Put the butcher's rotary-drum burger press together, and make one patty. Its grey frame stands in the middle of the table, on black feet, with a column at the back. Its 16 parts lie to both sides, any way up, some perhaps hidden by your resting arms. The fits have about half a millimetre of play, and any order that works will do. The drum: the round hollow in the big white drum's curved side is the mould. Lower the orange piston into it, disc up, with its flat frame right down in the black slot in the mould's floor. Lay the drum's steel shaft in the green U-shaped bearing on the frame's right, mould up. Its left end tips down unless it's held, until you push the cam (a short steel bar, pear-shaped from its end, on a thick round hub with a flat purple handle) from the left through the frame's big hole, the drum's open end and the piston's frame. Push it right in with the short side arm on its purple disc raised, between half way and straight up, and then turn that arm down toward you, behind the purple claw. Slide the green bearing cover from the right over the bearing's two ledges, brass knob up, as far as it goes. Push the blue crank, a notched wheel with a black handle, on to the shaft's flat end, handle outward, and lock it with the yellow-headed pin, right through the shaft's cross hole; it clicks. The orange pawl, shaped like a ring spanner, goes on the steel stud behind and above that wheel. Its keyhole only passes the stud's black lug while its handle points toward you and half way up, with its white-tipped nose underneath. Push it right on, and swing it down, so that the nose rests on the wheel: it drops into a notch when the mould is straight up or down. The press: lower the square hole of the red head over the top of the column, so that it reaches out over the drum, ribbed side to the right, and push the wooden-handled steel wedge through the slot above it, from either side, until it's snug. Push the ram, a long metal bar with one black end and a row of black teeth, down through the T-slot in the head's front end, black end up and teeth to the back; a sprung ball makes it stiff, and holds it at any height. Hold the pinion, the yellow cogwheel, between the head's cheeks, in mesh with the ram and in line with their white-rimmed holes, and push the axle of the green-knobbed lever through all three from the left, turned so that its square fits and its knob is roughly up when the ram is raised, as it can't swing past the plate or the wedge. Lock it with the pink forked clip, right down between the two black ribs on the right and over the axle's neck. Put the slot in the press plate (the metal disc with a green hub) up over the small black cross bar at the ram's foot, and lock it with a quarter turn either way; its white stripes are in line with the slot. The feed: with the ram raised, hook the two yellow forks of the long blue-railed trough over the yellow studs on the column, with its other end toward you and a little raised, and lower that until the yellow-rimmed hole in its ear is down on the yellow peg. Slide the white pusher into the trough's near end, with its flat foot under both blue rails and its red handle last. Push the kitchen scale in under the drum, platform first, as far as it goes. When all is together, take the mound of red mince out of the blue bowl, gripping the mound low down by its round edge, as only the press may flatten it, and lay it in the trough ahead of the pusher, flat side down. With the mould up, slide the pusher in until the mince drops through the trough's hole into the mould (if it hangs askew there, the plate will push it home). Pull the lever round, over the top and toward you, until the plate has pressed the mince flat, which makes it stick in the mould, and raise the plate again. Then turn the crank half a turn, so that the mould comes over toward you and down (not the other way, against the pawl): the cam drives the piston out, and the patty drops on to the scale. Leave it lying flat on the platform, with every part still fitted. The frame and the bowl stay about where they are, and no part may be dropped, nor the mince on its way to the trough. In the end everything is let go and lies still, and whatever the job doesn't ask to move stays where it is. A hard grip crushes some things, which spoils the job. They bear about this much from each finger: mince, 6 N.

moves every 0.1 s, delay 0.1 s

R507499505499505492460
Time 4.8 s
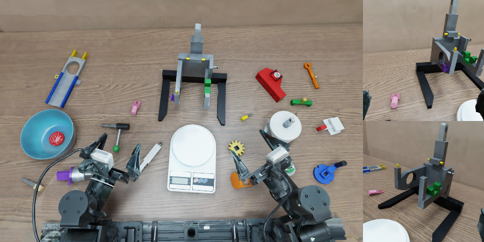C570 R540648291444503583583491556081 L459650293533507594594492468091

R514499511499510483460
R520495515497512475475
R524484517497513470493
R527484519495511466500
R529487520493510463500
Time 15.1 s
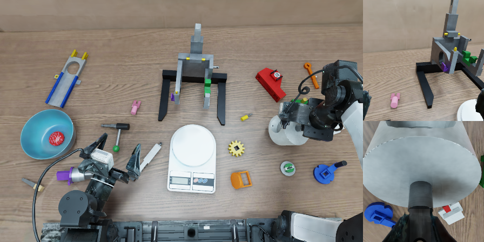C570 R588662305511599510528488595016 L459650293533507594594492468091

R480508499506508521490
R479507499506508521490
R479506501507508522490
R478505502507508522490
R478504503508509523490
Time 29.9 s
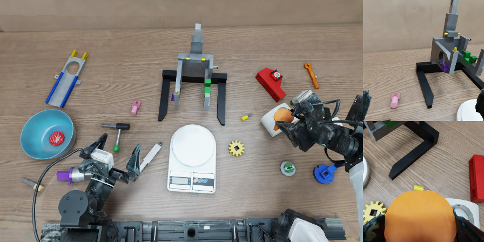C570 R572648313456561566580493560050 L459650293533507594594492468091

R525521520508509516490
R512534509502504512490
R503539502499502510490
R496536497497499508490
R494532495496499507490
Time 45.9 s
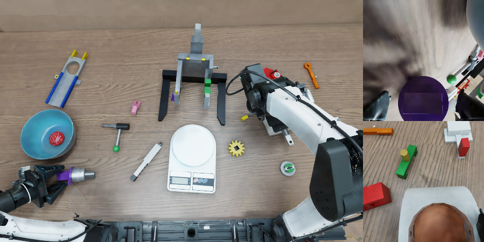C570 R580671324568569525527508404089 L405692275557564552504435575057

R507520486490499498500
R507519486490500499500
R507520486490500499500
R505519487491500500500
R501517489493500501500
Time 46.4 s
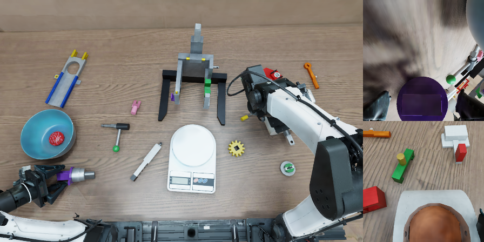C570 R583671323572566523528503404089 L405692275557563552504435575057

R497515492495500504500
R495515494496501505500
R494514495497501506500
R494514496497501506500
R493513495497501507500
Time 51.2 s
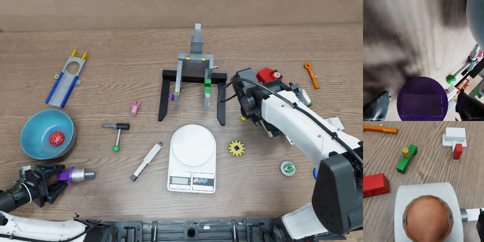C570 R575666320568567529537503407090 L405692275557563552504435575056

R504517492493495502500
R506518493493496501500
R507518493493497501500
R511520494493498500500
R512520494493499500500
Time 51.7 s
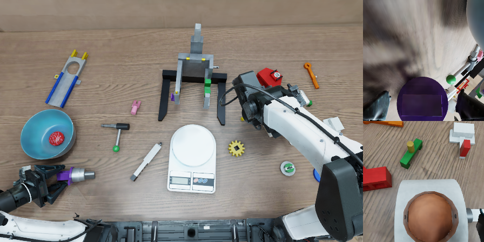C570 R576668321566568532541504409090 L405692275557563552504435575056

R510518493493499500500
R509519493493499500500
R509520494493499500500
R509521493492499500500
R509523493493499500500
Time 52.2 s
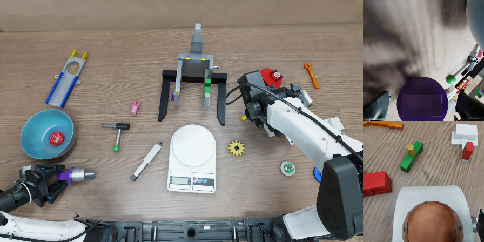C570 R578669322566568533541504409090 L405692275557563552504435575056

R509524494493499500500
R509524492492499500500
R507522491492499500500
R506521490491499500500
R505520490492499500500
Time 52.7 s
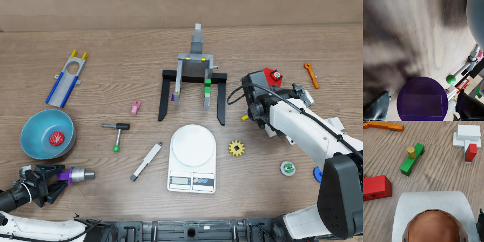C570 R580671323565568533541506409090 L405692275557563552504435575056

R504520491492499500500
R504520491492499500500
R504520491492499500500
R503517492493500500500
R502512495495500500500
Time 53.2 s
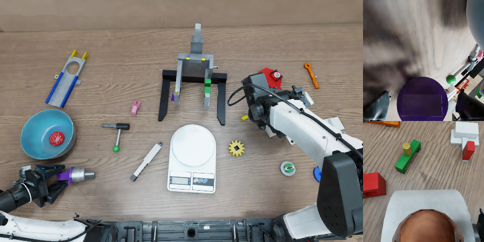C570 R581674321565569530541501409090 L405692275557563552504435575056

R501506498
R501503499
hold
hold
hold
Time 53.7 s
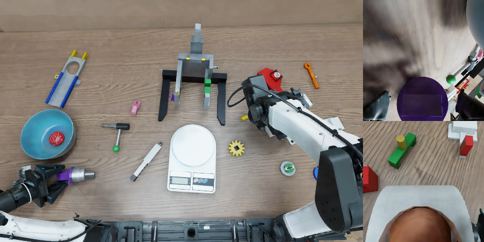C570 R581676321565570529541499409090 L405692275557563552504435575056

hold
R500500500500500500460 L500500500500500501460
R500500500500500500460 L500500500500500501460
R500500500500500500460 L501500500500500501465
R500500500500500500460 L501499499500500500475
R500500500500500500460 L501499499500501500475
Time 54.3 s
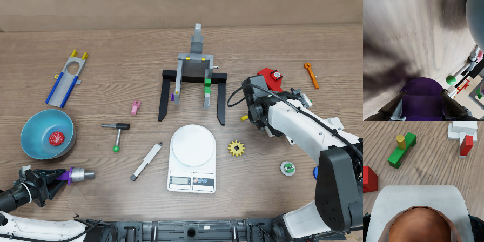C570 R581676321565570529541499409069 L405692275557563552504434575026

R500500500500500500460 L501499499500501500475
R500490501 L500490500
R499480502501500500490 L499481500500500501490
R499469502 L499470500500500500490
R499459503502500500490 L496460503502499502490
R500460508506500500490 L491467506504498503490
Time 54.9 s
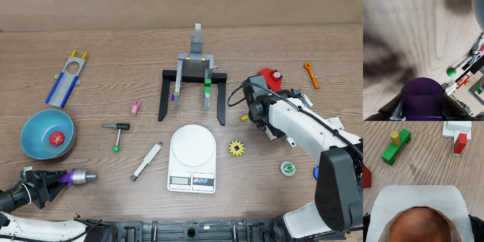C570 R581675317564573522541491409069 L408687273561563548503438578026

R500461515511500499490 L488479508505498505490
R501462518513500498490 L490487508504498504490
R502462517513500497490 L491487507504498503490
R503462517513500497490 L491487507504498503490
R503462516513500497490 L491487507504498503490
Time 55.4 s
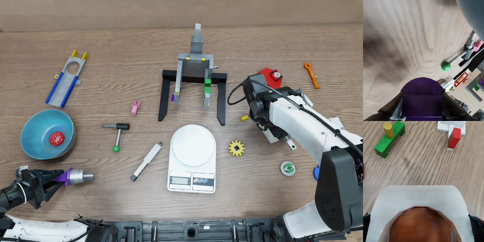C570 R580674317563575522541491409069 L407685274560564548504437578026

R503466514511500497490 L492489506504498502490
R504476509508500496490 L495492505504498501490
R504489503503501496490 L498495504503498500490
R503498499 L499497502
L499498501
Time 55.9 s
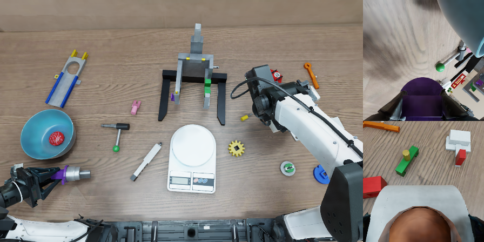C570 R581665321565570529541499409069 L405682275558564551504435576026

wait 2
R499502501
R499502501
R499502501
R500502501
R500502500
R500502500
R500502500
R491491502496490502490 L503489500498499500490
R483479504493480503490 L505478499496498499490
R474463509492473505490 L510465505492496498490
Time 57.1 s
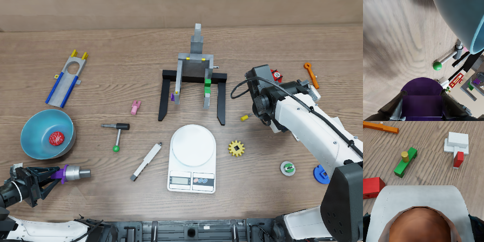C570 R580664321564571530545497411069 L406678275558563552502435576026

R466449512494468506490 L514459511489494497490
R456441518498465506490 L520462527487496497490
R450441521499464505490 L522468540486496498490
R444447522498465504490 L524480553488497498490
R441452523498466504490 L524488560490495497490
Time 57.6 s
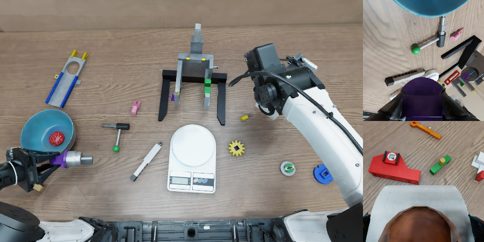C570 R563640330544574551577498437069 L416663290558570542506445583026

R437461525498468503490 L525494564492495496490
R433472527496469502490 L528496564493494494490
R430486524495471501490 L534501563494495491490
R429490522495472502490 L538506561494495489490
R430495517496475502490 L542507558494497488490
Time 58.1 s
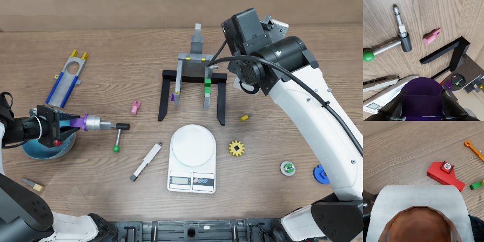C570 R542628340527574561593498463069 L428661313559571539508446584026

R431497515498477502490 L545506557494498487490
R435504511498480502490 L548509556495499486490
R439510508497482502490 L550512554495501486490
R447516505497485502490 L548519548493501486490
R453519503497487503490 L546525545493502487490
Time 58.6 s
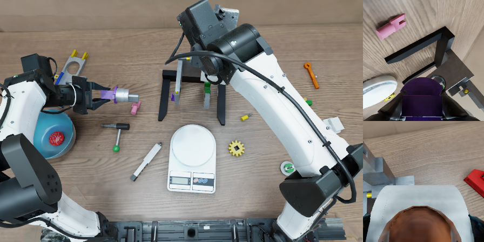C570 R519629346514575565598496483069 L447664336569564535506447585026

R461520502498489503490 L543527536493501489490
R467519502499491504490 L541526528494500491490
R476518500499493503490 L538517516496499494490
R484523497497494502490 L536509510498499496490
R489528495495494500490 L530506503498500496490
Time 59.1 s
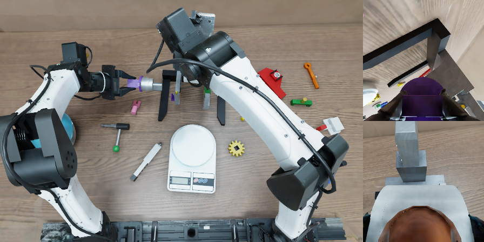C570 R510635348509573568599499488069 L464670347574559532505447585026

R491526494495495500490 L526508498497501497490
R491522494496495501490 L516506498
R491521494496495501490 L509505498
R492521493496495501490 L504506498
R492520493496495501490 L503506498
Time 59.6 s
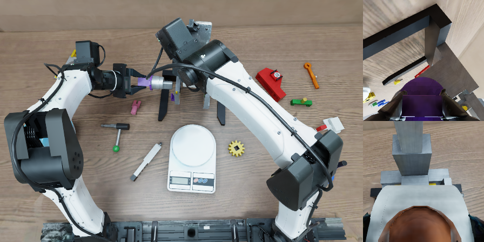C570 R509640348509574567599498488069 L469671347575559530505449586026

R493519494497495502490 L503505499
R494518494497495502490 L503505499
R495517494497496502490 L503504498
R495514494498496502490 L502503499
R495515494498496502490 L502502499
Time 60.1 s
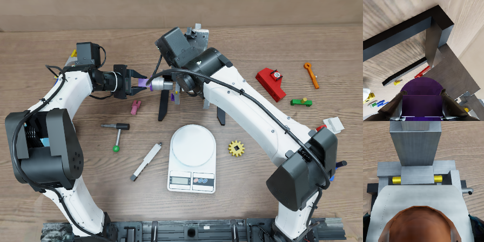C570 R508645348509574566599497489069 L469672347575558530505449586026

R496519494497496502490
R495522494496496502490
R495519494496496502490
R495517495497496503490
R495518495497496503490
